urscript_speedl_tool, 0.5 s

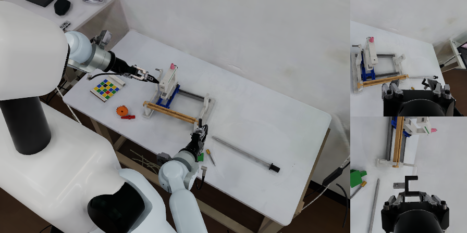R 97 976 576, 40 42 82, 4 -90 44, 37. L -102 833 702, 72 69 11, 61 -55 -57, 75. Camera 1183, -2 84 55, 100 2 0

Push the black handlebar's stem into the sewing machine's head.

speedl(in_tool([0.035, 0.062, -0.011, -0.53, -0.07, -0.44]), a=5) # right
rq_move(255) # right
speedl(in_tool([0.000, 0.000, 0.000, 0.00, 0.00, 0.00]), a=5) # left
rq_move(40) # left
